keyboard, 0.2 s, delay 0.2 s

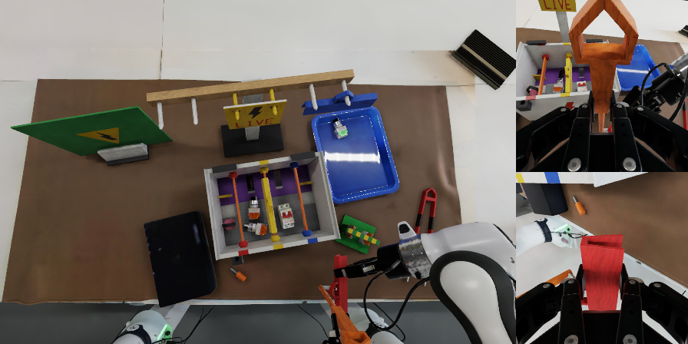R 244 671 -176, -68 65 -34, 70 72 -1, 37. L 170 486 -219, 3 58 81, 100 -8 2, 20. Camera 866, 2 99 15, 100 -2 0

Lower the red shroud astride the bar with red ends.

R> a3 f3 j4 x37 L> x20
